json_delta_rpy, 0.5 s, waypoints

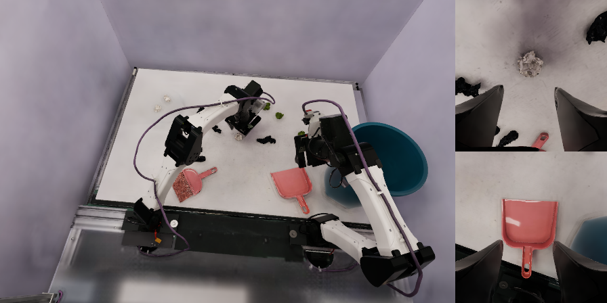R 219 -220 215, 54 22 -82, 35 -94 -2, 56. L 399 7 58, 21 -15 -97, -61 -79 -1, 60. Camera -161 19 947, 46 3 -89, 8 -100 1

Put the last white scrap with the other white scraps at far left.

{"right": {"rotation": {"roll": 0.0, "pitch": 0.1, "yaw": 0.1}, "grip": 0.68}, "left": {"position": {"x": 10.4, "y": -8.3, "z": -12.3}, "rotation": {"roll": -5.4, "pitch": -7.2, "yaw": 0.4}, "grip": 0.70}}
